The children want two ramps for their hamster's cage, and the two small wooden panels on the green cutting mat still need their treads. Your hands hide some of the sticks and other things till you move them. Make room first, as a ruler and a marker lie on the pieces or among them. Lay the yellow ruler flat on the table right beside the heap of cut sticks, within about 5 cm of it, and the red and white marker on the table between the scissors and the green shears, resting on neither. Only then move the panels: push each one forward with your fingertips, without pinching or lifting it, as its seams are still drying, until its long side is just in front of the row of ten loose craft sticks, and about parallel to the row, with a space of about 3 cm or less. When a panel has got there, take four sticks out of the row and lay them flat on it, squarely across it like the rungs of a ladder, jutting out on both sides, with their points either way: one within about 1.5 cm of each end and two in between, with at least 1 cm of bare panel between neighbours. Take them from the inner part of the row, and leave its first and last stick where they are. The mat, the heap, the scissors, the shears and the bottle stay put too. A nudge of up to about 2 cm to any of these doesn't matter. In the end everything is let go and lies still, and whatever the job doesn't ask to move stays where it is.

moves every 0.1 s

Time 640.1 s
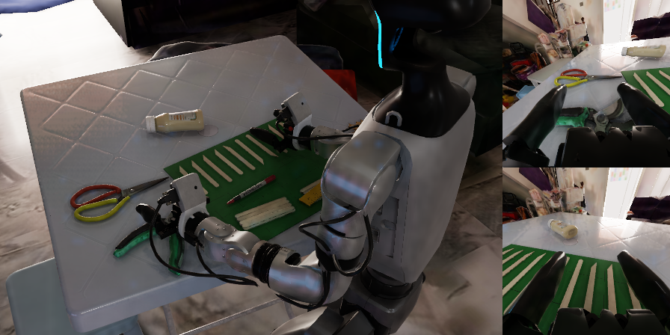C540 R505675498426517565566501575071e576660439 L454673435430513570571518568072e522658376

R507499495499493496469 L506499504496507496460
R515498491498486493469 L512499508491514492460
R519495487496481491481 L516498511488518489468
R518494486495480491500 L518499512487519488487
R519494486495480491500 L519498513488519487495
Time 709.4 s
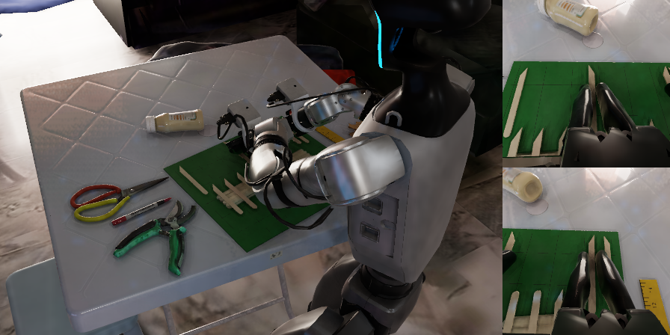C540 R515682501456569557580501560008e577652462 L490681482455568557580502560008e508641411

R498495502 L501497502
R498497501 L500497502
L500498501
hold
hold
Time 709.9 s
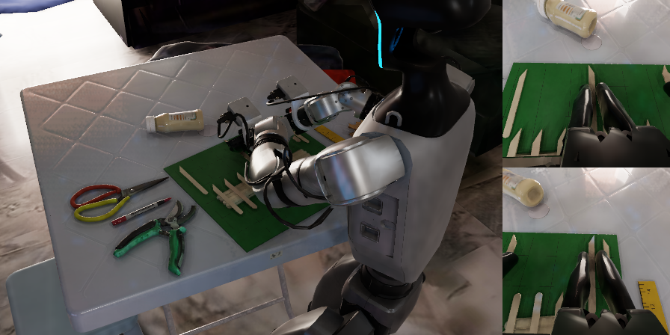C540 R515680502455568558580501560008e578652461 L490680482455568558580501561008e508642410

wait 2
R507500485500498500493 L507500484500499500493
R514500471500495500493 L514500468500498500493
R519500462500494500493 L523499460500499500493
R519499461500494500493 L529496463501500501493
R521500464501496500493 L530498467
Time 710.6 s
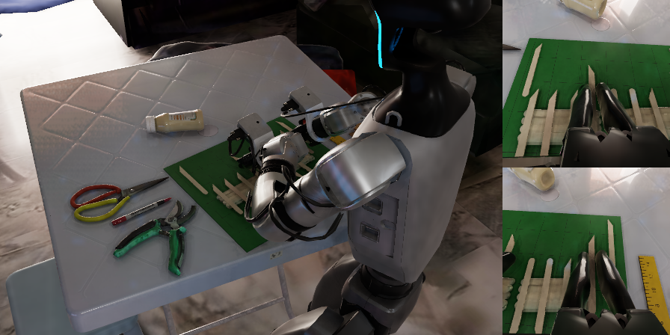C540 R522681489452568555576502565008e586654456 L496681468452568555577502564008e508649399

R522502467 L530500469
R514505480 L520504481
R506507492 L510506492
R502507499 L502505499
R503507498 L502505499
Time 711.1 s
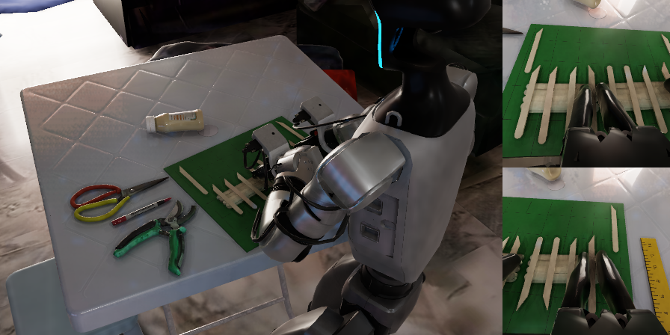C540 R525682483450567554575503566008e592654451 L502682462453567557577501563008e510652393

R504505499500500498515 L501504498499500500514
R504505498500500498515 L502504498499500500514
R504505498499500498511 L502504498499500500511
R504505499 L502504498
R503504499 L501502499
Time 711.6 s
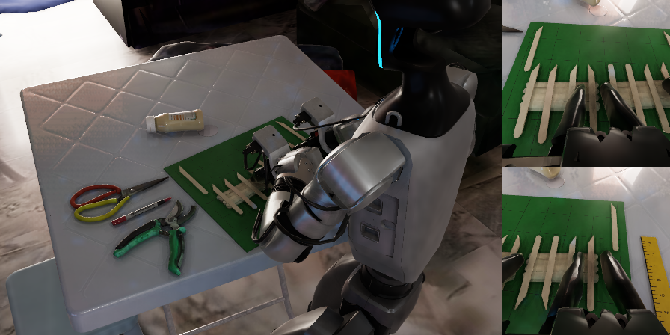C540 R526682483450568554575503566021e592654451 L502683462452568556577502563020e510652392

R502503499
R501502500
R498489497501501500540 L497489497500501500540
R495477495501501501540 L492477495501501501540
R492469487504503504537 L488469488504502502538
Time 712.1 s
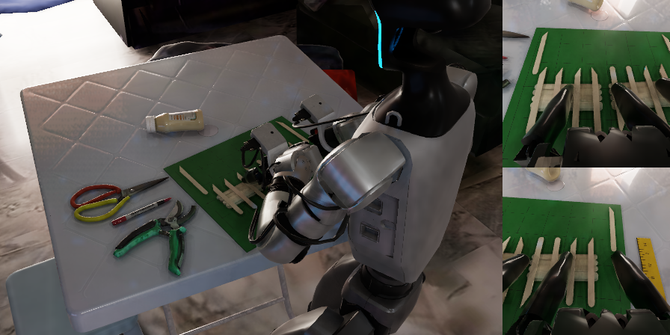C540 R525679482451567556576501564058e590655450 L501679460452567557578503563058e508652390

R491470480505504505518 L484469482506503503518
R491473475506505505507 L483471478507504504507
R491474475506504505500 L486472479507504504500
R494481483505503504500 L491479486506503502500
R496487489504502502500 L495485492504502501500
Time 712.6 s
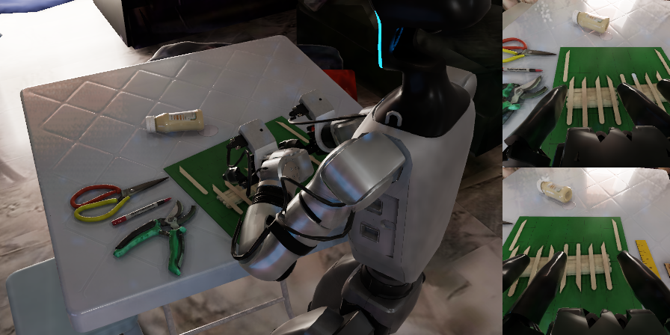C540 R522669473451560563580502560070e584659445 L494669452451559564580503560070e502648380

R498493495e494503490 L497492497
R498496497e495503492 L498496498
R499497499 L498498499
L498499499
R499499498 L498499499
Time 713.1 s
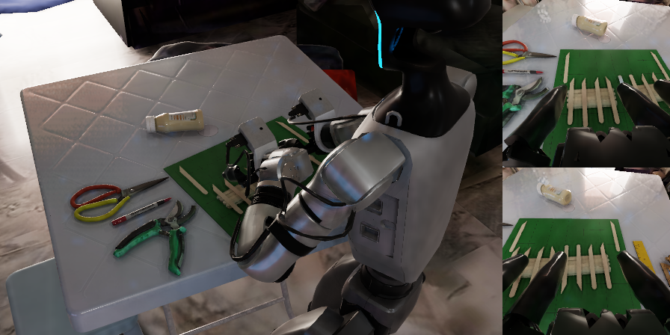C540 R522668473452559565581501559070e583659443 L494668451451558565581502559070e502648380

R499499498 L498499499
R499499498
hold
hold
hold
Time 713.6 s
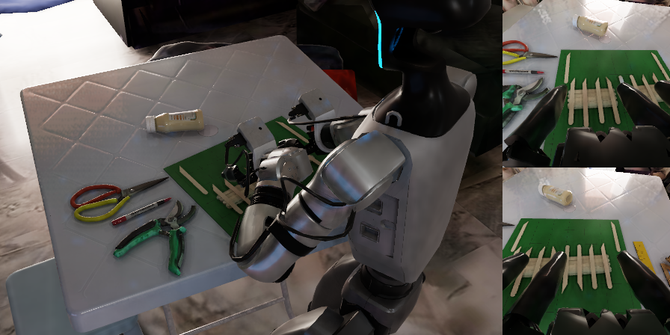C540 R522668473452559565581501559070e583659443 L494668451451558565581502559070e502648379

hold
hold
hold
hold
hold
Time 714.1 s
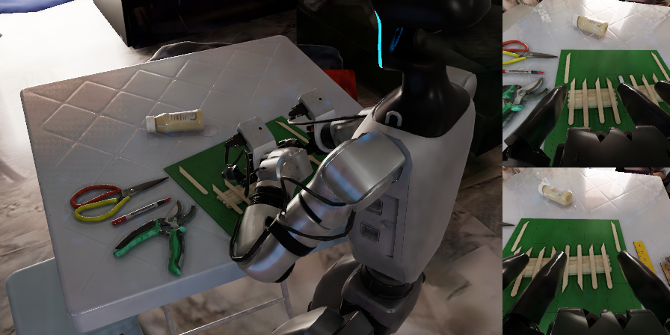C540 R522668472452559565581501559070e583659443 L494668451451558565581502559070e502648379

hold
hold
hold
hold
hold
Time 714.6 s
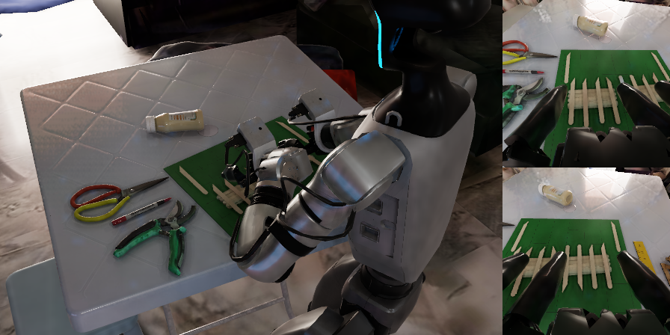C540 R522668472452559565581501559070e583659443 L494668451451558565581502559070e502648379

done
